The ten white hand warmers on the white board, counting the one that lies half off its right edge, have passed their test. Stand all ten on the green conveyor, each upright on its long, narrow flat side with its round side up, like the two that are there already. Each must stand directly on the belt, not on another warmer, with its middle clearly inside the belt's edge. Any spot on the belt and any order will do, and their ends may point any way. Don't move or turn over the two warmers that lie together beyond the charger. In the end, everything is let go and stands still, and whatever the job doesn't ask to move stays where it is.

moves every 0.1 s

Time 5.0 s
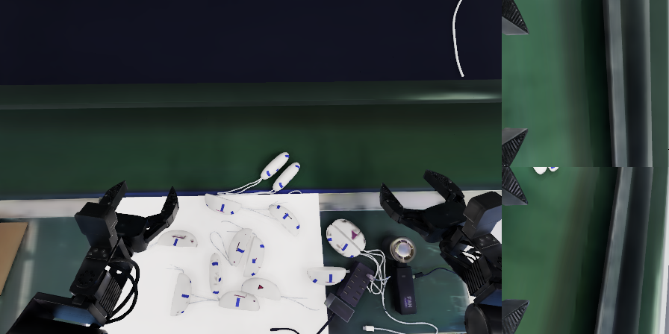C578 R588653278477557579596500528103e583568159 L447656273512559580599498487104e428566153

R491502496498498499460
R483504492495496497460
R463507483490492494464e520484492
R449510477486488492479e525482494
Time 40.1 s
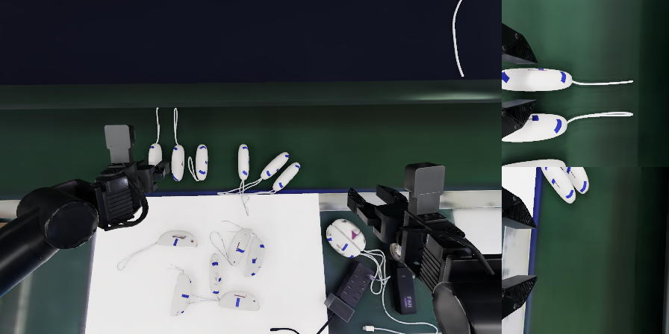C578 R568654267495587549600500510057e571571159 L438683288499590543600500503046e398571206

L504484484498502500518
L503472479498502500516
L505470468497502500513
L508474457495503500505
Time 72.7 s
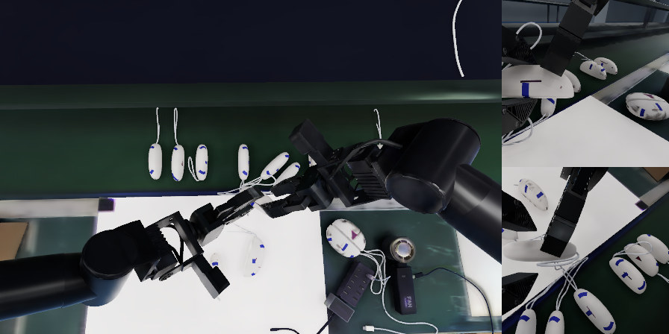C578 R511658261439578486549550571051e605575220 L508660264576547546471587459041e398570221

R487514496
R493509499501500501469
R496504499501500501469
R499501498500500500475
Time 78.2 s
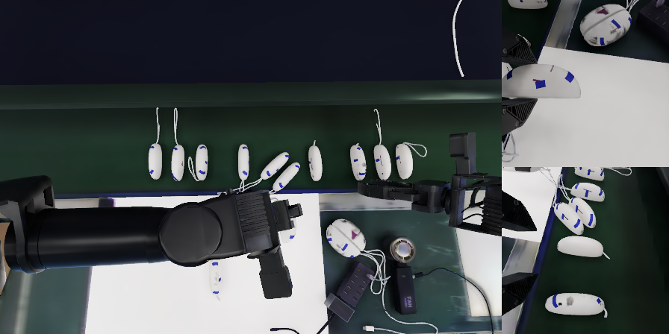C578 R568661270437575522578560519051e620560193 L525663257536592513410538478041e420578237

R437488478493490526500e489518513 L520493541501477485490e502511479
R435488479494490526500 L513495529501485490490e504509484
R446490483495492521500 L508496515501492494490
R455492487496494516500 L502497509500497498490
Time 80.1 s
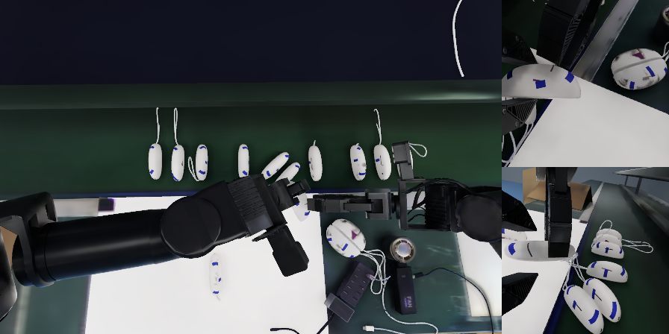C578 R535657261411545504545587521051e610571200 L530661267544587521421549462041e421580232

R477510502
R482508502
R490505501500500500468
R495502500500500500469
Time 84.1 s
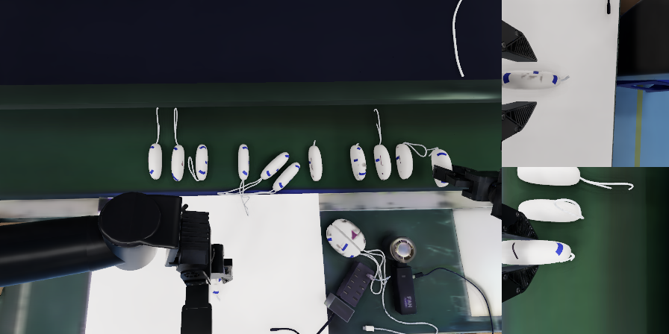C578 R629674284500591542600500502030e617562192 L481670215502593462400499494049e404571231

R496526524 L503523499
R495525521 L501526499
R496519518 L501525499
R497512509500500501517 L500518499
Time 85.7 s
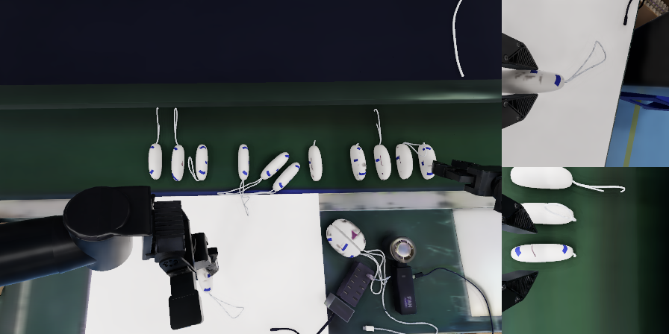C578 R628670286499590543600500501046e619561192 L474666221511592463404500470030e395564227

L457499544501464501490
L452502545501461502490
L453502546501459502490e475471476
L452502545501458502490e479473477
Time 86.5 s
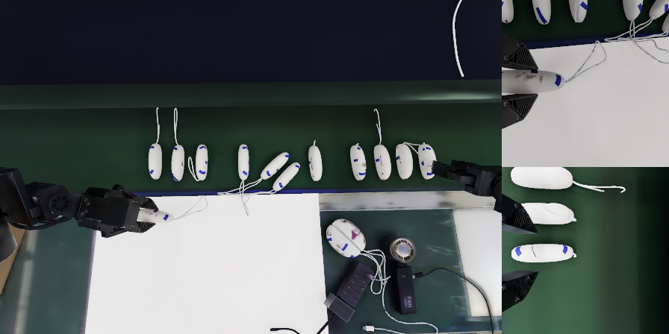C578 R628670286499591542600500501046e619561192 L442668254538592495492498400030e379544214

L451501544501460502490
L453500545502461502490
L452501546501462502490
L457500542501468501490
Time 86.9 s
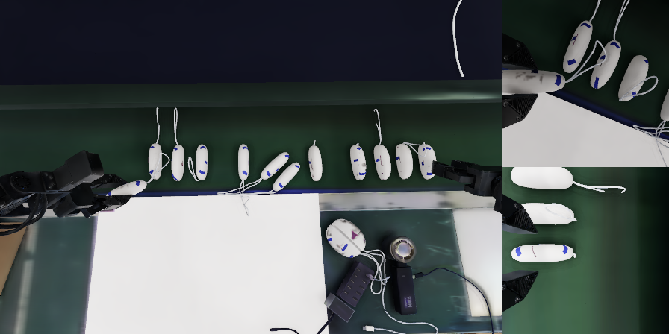C578 R628670286499591542600500501046e619561192 L426669268535593513541498409030e378541212

L460499541502472501490
L474498530502481501490
L485498521502489501490
L494497512501495500490
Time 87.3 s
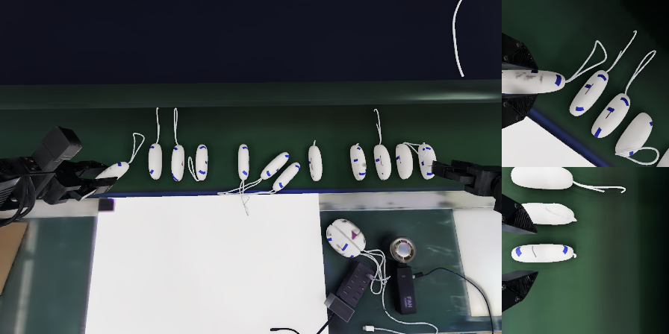C578 R628670286499591542600500501046e619561192 L415670278528593523565499424030e378542213

L497497509
L498497507e501503497
L499496508
L499498505
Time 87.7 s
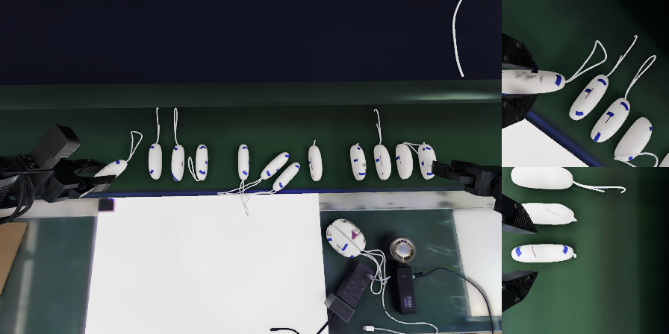C578 R628670286499591542600500501046e619561192 L414669279528593523566499425030e378542212

L500498504
L500498504
L500499502
hold
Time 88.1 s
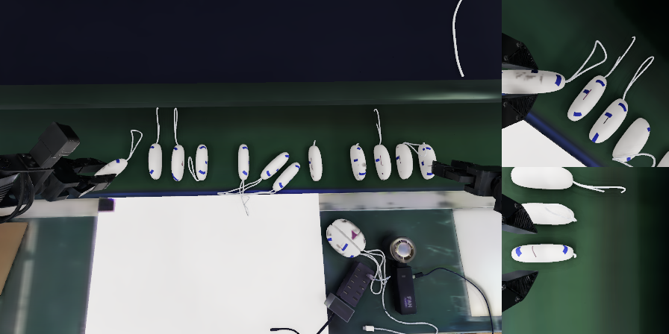C578 R628670286499591542600500501046e619561192 L414669280528593524566499425030e378543212

hold
hold
hold
hold
L503505503
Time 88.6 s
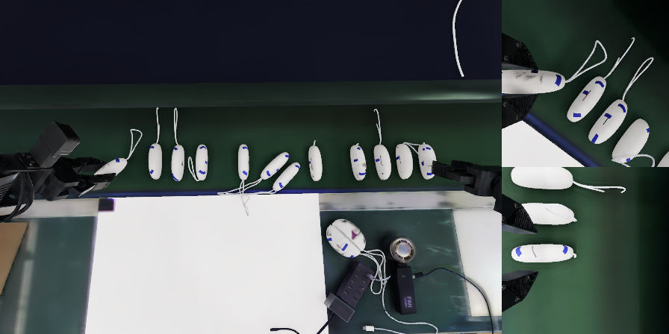C578 R628670286499591542600500501046e619561192 L414669280528593524566499425030e378543212

L506510505
L512520511
L516528514
L517528511
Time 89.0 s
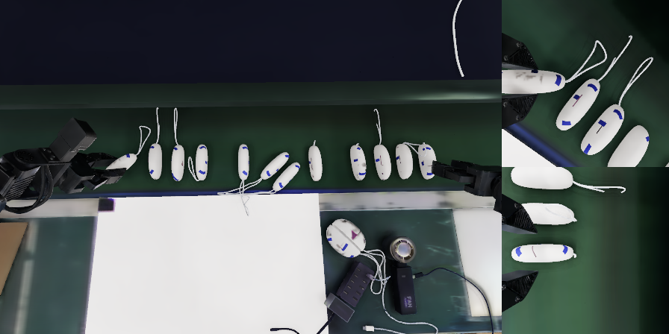C578 R628670286499591542600500501046e619561192 L418677285528593525566500425030e383552215

L514526505
L507517500
L504510498
L500505496500501500518
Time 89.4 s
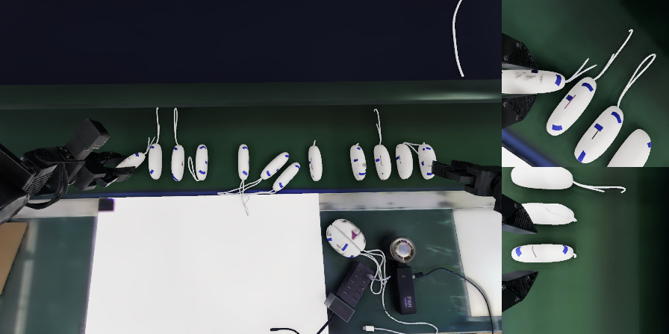C578 R628670286499591542600500501046e619561192 L421682287528593525566500425031e386557216

L500504496500501500518
L499500493499501500516
L497496491498500501506
L493481487
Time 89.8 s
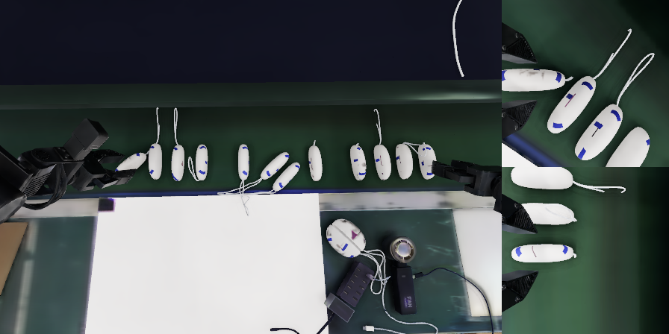C578 R628670286499591542600500501046e619561192 L421681286528593525566500425046e386556216

L490468485
L486461477
L488459469
L492470466
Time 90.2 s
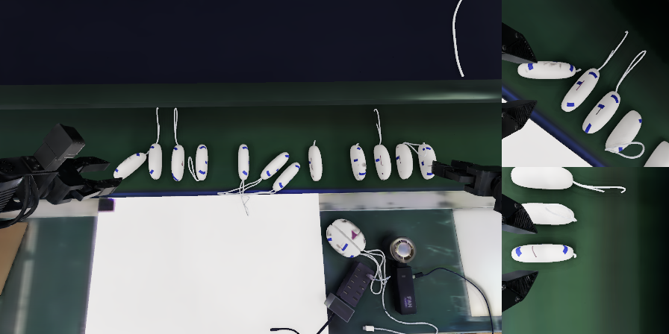C578 R628670286499591542600500501046e619561192 L418665277528593524566499425046e377540211

L494480470
L497491482
L497499490
L499502495
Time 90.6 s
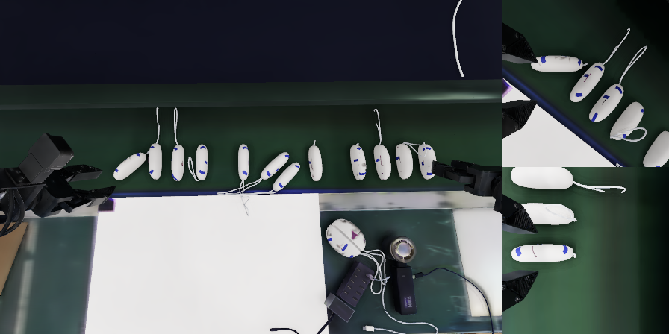C578 R628670286499591542600500501046e619561192 L417661272528593524566500425046e375532210

L499502495
L499502495
L499502495
L499502496
L500502497
hold
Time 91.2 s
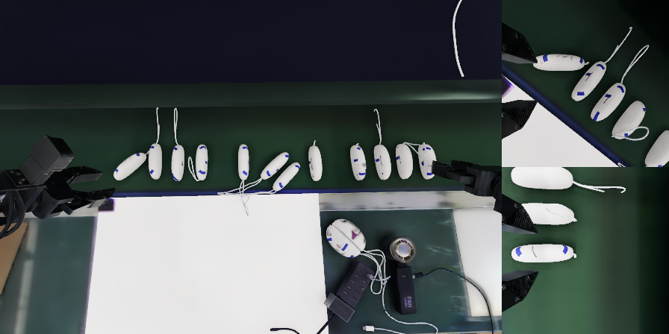C578 R628670286499591542600500501046e619561192 L417661271528593524566500425046e375532210

hold
hold
hold
hold
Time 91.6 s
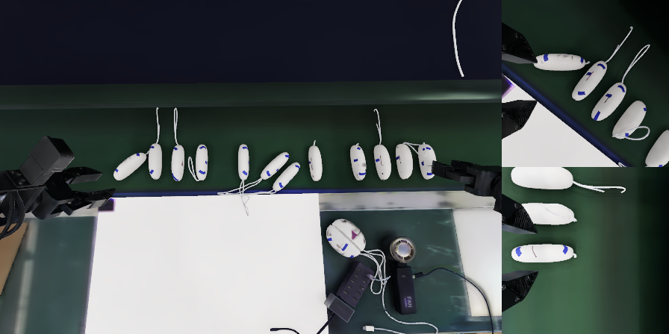C578 R628670286499591542600500501046e619561192 L417661271528593524566500425046e375532210

hold
hold
hold
hold
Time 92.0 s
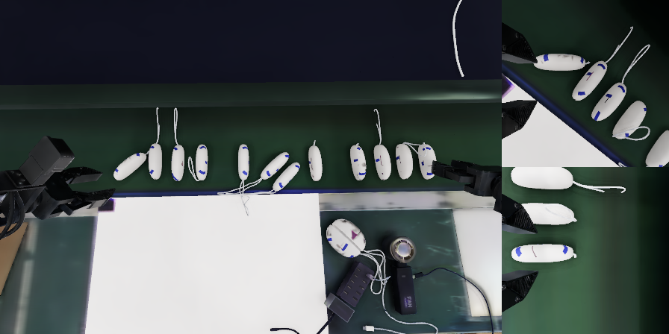C578 R628670286499591542600500501046e619561192 L417661271528593524566500425046e375532210

hold
hold
hold
hold
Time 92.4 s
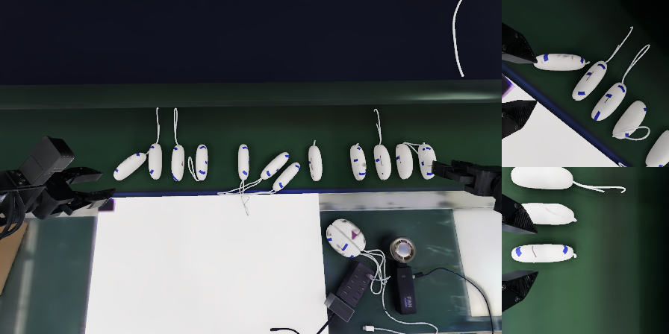C578 R628670286499591542600500501046e619561192 L417661271528593524566500425046e375532210

done
